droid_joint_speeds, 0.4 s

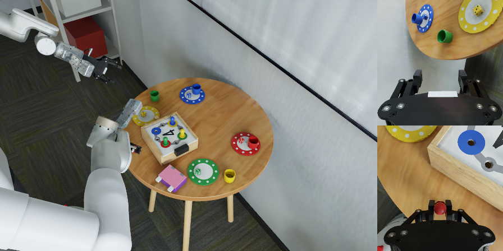R joints 55 23 -88 -93 92 36 -45, 411 36 33, 41 30 -86, 58 -81 0, 15. L joints -56 83 89 -109 -12 14 -4, 467 325 141, 74 -20 -64, -67 -20 -71, 52. Camera 223 -614 911, 35 56 -75, 86 -51 2

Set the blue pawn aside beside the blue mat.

[-0.01, 0.00, 0.00, -0.01, -0.01, -0.01, -0.01, 0.52, 0.00, 0.00, 0.00, 0.00, 0.00, 0.00, 0.00, 0.23]
